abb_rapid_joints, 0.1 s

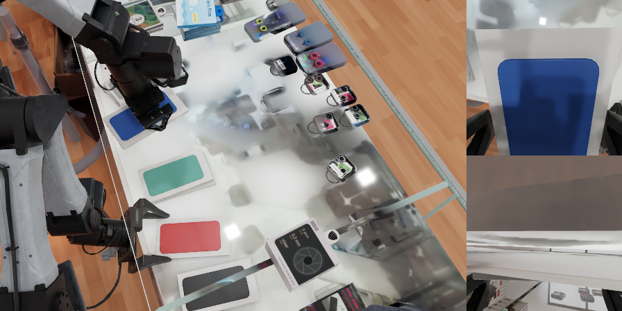R joints 67 144 28 28 57 -95, 202 -138 18, 78 -32 -54, 35 93 -5, 98. L joints -33 105 64 -45 -5 -41, 285 82 173, 10 3 -99, 15 -99 -1, 97. Camera 227 -425 874, 21 41 -89, 89 -46 0
T_ROB_R: MoveAbsJ [66.6,144.1,27.8,27.5,57.1,-94.7], vmax, fine, tool0;
T_ROB_R: g_MoveTo 98.2;
T_ROB_L: MoveAbsJ [-33.0,104.9,64.3,-45.2,-4.7,-41.4], vmax, fine, tool0;
T_ROB_L: g_MoveTo 97.3;

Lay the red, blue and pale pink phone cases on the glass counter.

T_ROB_R: MoveAbsJ [66.6,144.1,28.0,27.1,54.9,-92.3], vmax, fine, tool0;
T_ROB_R: g_MoveTo 95.7;
T_ROB_L: MoveAbsJ [-32.9,105.3,64.5,-45.5,-4.7,-41.2], vmax, fine, tool0;
T_ROB_L: g_MoveTo 95.5;
